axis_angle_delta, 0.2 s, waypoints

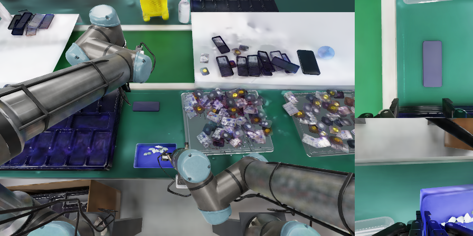R 283 6 30, 34 16 -93, 0 99 17, 7. L 571 207 125, 0 0 -100, -100 1 0, 70. Camera 79 1 763, 46 0 -89, 0 -100 0

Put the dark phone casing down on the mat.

right position: -0.3 -0.4 2.1; rotation: 0.80 0.54 -0.26 0.1; gripper: 2.6
left gripper: 7.0
